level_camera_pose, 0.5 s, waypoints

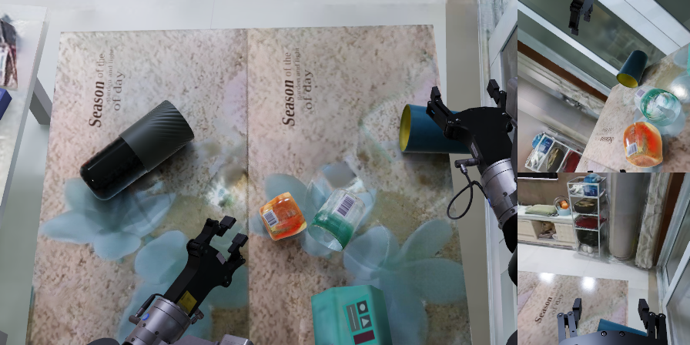R 271 820 446, -14 30 94, 99 2 15, 71. L -39 976 303, 55 14 82, 42 81 -41, 33. Camera 1077, 0 93 38, 100 0 0
R568705362486530594599502515071 L490744326555514582542581459033

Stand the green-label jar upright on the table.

L505749321577509563501599484032
